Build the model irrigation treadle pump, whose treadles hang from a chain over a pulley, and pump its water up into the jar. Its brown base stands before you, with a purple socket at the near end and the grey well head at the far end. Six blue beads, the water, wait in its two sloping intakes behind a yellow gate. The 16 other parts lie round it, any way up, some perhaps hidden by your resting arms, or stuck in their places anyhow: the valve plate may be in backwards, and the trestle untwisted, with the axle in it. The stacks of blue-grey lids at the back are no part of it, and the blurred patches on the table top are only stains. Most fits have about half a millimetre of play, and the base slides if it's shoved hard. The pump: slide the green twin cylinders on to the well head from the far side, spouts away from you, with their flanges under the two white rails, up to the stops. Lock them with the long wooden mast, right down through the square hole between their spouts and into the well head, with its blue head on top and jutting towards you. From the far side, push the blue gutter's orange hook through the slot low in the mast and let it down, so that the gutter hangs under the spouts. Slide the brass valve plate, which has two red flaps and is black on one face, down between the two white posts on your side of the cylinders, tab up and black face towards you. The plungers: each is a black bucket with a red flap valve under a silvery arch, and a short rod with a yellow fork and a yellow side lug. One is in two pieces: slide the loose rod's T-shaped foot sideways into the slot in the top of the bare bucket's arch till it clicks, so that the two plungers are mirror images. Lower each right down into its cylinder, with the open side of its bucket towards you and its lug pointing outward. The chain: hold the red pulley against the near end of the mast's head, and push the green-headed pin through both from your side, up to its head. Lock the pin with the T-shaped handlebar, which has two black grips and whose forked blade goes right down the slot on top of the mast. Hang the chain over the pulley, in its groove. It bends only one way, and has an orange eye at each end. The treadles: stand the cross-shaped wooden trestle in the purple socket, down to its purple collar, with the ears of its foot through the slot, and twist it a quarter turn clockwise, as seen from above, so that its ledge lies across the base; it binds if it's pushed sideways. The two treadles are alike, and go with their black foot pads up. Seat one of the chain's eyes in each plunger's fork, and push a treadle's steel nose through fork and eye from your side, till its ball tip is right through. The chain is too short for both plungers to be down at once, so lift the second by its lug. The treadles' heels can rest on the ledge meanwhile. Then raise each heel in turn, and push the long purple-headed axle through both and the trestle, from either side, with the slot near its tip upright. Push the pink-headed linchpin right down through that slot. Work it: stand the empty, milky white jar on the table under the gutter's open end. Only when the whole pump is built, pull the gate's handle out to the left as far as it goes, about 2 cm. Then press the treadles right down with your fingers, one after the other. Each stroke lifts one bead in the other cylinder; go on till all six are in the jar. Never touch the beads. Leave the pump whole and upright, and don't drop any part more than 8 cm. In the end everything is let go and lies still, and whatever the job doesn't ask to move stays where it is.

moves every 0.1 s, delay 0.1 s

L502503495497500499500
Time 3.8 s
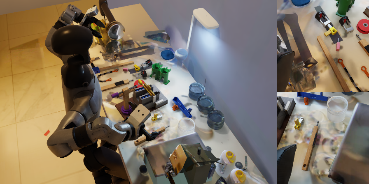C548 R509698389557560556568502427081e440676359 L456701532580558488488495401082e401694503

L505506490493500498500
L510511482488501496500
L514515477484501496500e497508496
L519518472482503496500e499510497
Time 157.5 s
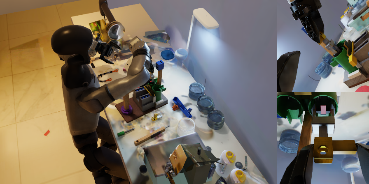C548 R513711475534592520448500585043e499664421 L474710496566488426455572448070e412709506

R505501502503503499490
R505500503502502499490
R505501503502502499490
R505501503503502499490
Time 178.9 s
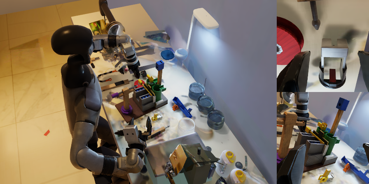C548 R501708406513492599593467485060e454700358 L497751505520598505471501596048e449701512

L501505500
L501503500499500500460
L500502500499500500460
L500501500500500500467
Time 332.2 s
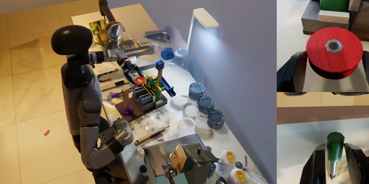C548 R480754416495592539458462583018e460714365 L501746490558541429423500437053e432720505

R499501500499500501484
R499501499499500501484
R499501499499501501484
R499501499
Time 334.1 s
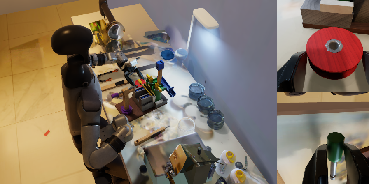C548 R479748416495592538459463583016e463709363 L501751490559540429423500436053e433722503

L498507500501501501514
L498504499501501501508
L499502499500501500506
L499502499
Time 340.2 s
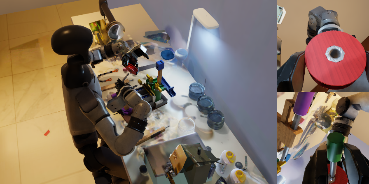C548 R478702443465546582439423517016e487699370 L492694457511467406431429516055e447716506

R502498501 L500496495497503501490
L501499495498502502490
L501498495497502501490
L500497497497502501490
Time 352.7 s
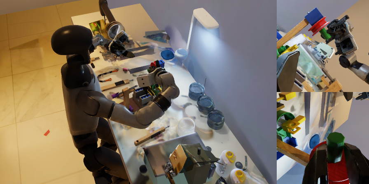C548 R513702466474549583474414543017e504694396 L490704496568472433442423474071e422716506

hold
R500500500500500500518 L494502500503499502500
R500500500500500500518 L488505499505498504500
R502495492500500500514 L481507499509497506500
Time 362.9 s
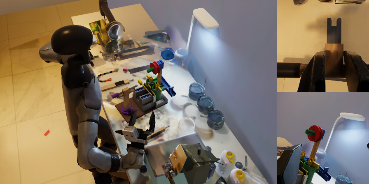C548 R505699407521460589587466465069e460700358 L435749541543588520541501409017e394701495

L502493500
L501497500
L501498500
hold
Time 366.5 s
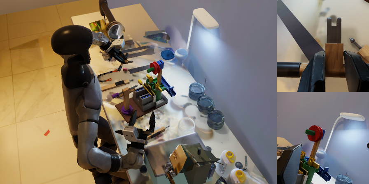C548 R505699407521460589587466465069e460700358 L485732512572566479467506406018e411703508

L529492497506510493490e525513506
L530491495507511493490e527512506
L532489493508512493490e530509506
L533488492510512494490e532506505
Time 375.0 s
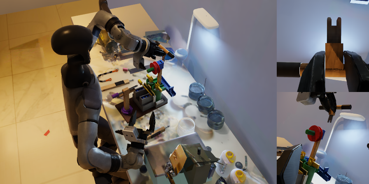C548 R505699407521460589587466465069e460700358 L525680467574556536451509587018e464653488

L499504513508496502490e499498499
L500503506503498501490
L500501503
L500500503
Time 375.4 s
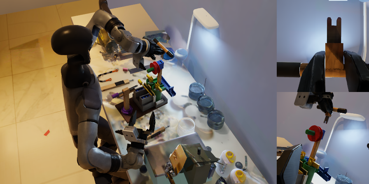C548 R505699407521460589587466465069e460700358 L524681470572554544448499586018e463652487

L500501503
L500501503
L500500503
L501500503
L501500503
L501500504
L501500504
L501500503
L500500504
L500500504
L501500503
L501500503
L501500503
L501500503
L501500503
L501500503
L500500503
L500501502
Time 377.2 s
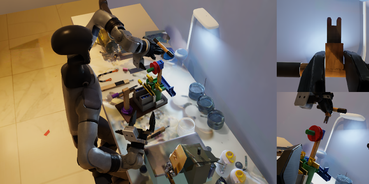C548 R505699407521460589587466465069e460700358 L524681471572554544448499585018e463652487

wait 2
L500504501
L500507501
L500508500
L499507500e497495495
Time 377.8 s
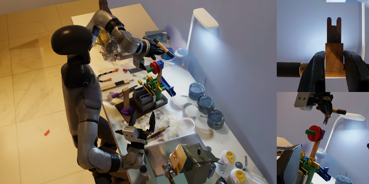C548 R505699407521460589587466465069e460700358 L525682471571554545447499585018e463653487

L499507499e496493494
L498509500
L499511500
L499507500
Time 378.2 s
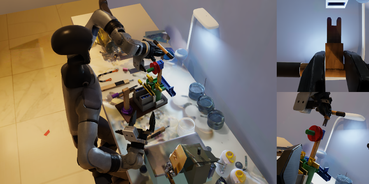C548 R505699407521460589587466465069e460700358 L525684471572553545447499585018e462651486

L499505500
L500503500
L500502500
hold
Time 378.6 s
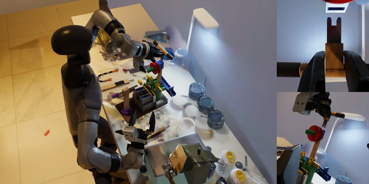C548 R505699407521460589587466465069e460700358 L524685471572553545447499585018e462652486

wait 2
L499502500500500500490
L498503500501500499490
L497504500501500498490
L497503500502500497490
L498502500e497495496
Le497495496
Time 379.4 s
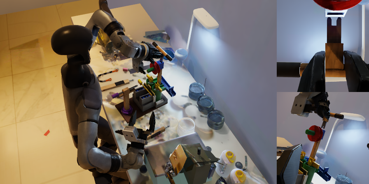C548 R505699407521460589587466465069e460700358 L524686471573551545448499585018e462651486

L499502500
L499503501
L499501500
hold
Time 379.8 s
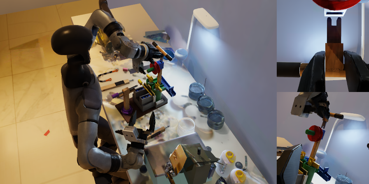C548 R505699407521460589587466465069e460700358 L524686471573550546447499585018e462651485

hold
L499503500
L499505500
L499506500
L499506500
L500506499
L500506499
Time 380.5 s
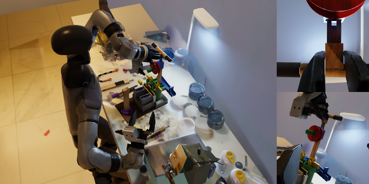C548 R505699407521460589587466465069e460700358 L523688471573551546447499585018e462651485

L500506500e499497495
L500506500e499497495
L499506501
L500507501
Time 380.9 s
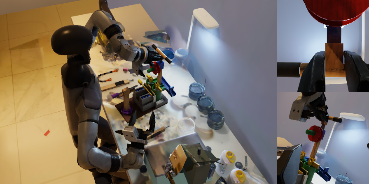C548 R505699407521460589587466465069e460700358 L523689471573550546448499585018e463650484

L500507501
L500507501
L499506501
L500507500
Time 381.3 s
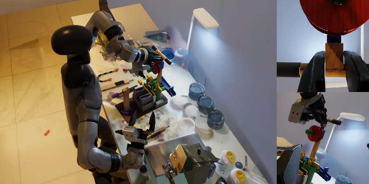C548 R505699407521460589587466465069e460700358 L523691471573551546447499585018e463651483

L500506500
L500506500
L500506500
L500506500
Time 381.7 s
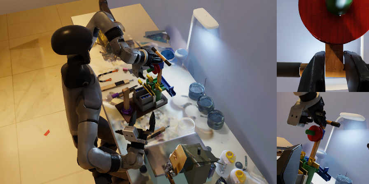C548 R505699407521460589587466465069e460700358 L523693471573551546447499585018e464651483

L500503500
L500503500
L500503500
L500503500
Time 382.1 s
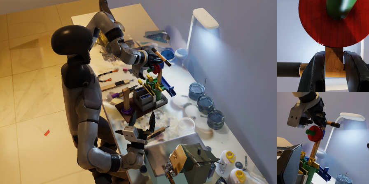C548 R505699407521460589587466465069e460700358 L523694471573550546447500585018e465652483

L500503500
L500503500
L499503501
L499503501
L499503500500500501518
L499503500500500501518
L499502500500500501514
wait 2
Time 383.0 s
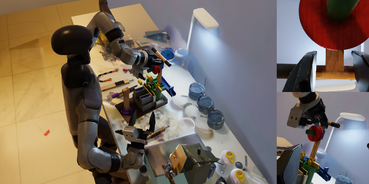C548 R505699407521460589587466465069e460700358 L523694471573550546447499585034e465652483

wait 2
L493496496
L486492492
L480487491499500501500
L479486494498500502500
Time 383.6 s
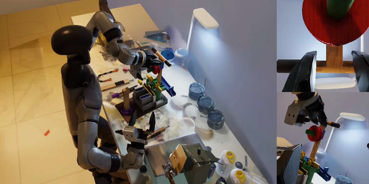C548 R505699407521460589587466465069e460700358 L521693469573551546447499585035e463651483

L478488506496501508500
L477492516494502513500e470494523
L474499524493503517500e467499529
L471507525493503518500
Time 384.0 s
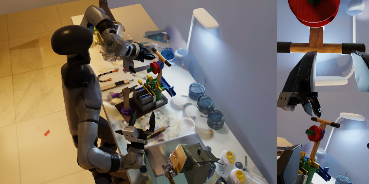C548 R505699407521460589587466465069e460700358 L513687473569559542448500585035e455648489

L477509521495502515500
L477511519496503514500
L475514521496503514500
L474514524495502514500
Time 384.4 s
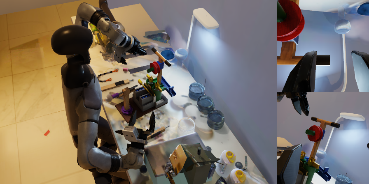C548 R505699407521460589587466465069e460700358 L504690481558573535450498587035e445651498

L473517523495503514496
L472519523495503514500
L472519523495502513500
L472521522495502514500
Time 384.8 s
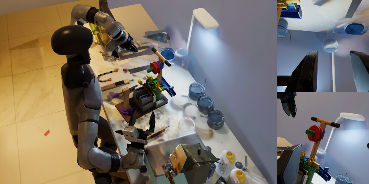C548 R505699407521460589587466465069e460700358 L494695490547584528452497588031e437658506

L472523522495503514500
L473523522495503513500
L473524521495503513500
L473524521495503513500
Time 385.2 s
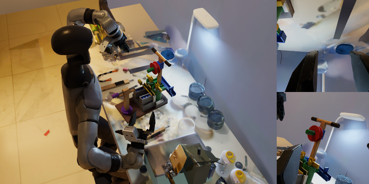C548 R505699407521460589587466465069e460700358 L484702498535591521454497589031e430666510

L473524520495503513500
L474525519495503513494
L475526518495503513494
L475526518495503513500
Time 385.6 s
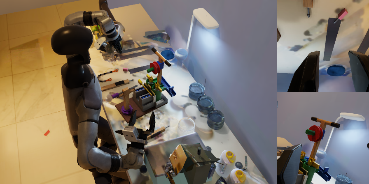C548 R505699407521460589587466465069e460700358 L475711506521597514456497590027e426673511

L476528519495503513500
L476529518494503513500
L477528517494503513500
L478529515494503514500
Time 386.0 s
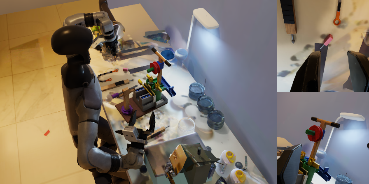C548 R505699407521460589587466465069e460700358 L466721512506600506458497591026e425675512

L478531514493504516500
L482526512495503514500
L487524510495503513500
L493522505494502512500
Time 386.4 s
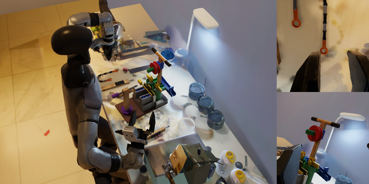C548 R505699407521460589587466465069e460700358 L458732516488599497461498592026e431674512

L495520505496503511500
L501515501496502508500
L502513498496501508500
L503511497496501508500
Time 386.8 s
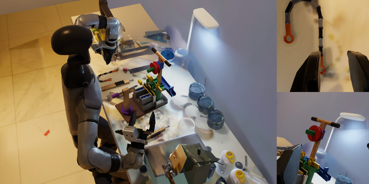C548 R505699407521460589587466465069e460700358 L456739517473596491464499593026e439675513

L501508497497500505500
L502506497498500504500
L503505496498500503500e514497496
L503505496498501503500e515496495
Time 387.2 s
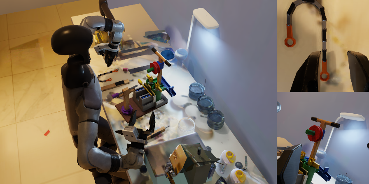C548 R505699407521460589587466465069e460700358 L458742516467594487464500593026e446677513

L499505498499500504500
L497506497499500505500
L500505497499500504500
L500503498
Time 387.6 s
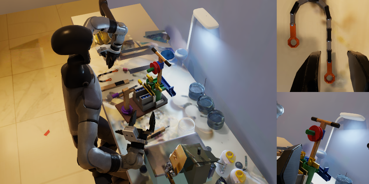C548 R505699407521460589587466465069e460700358 L458744515463592486465500594026e450676512

L500501498
hold
hold
hold
hold
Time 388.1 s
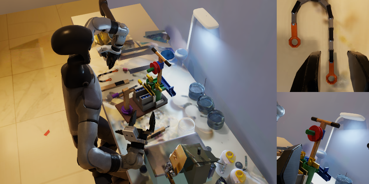C548 R505699407521460589587466465069e460700358 L459744514462591486465500594026e452677511

hold
hold
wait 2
L497506499
L495512498500499500500
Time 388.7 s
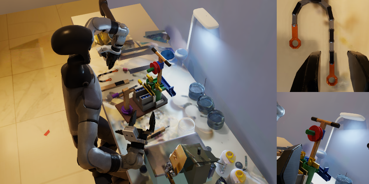C548 R505699407521460589587466465069e460700358 L458744514462591485465500594026e452677511

L493516496
L493515496
L495510497
L496508497
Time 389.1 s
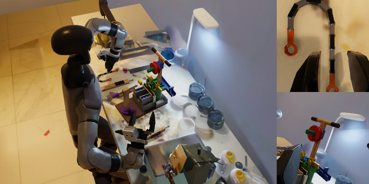C548 R505699407521460589587466465069e460700358 L456749513462591485464500593026e451678512

L496508498
L495508498
L497506499
L497505499
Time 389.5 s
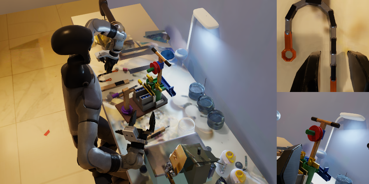C548 R505699407521460589587466465069e460700358 L456751513462591485464500593026e451679512

L496506499
L496506498
L496507498
L497505499
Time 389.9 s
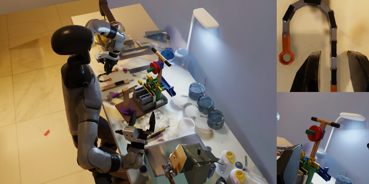C548 R505699407521460589587466465069e460700358 L455753512462591485465500593026e451680512

L497503499500499500474
L498501500500499500474
L498501499500499500489
L499501499500500500494
